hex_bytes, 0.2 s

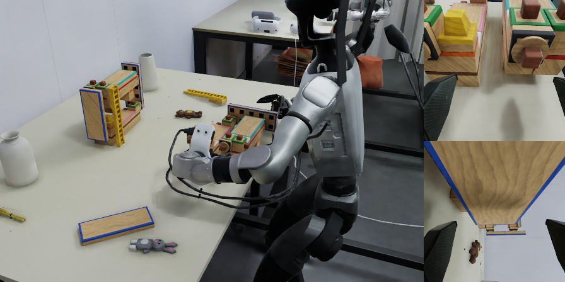R 149 574 1192, -91 -2 -42, 1 -100 1, 73. L 8 572 943, 38 34 86, 92 -1 -40, 81. Camera 638, 0 49 87, 100 0 0

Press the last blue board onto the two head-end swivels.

8047FD7FC8008008001B37FE7FA801800800800001
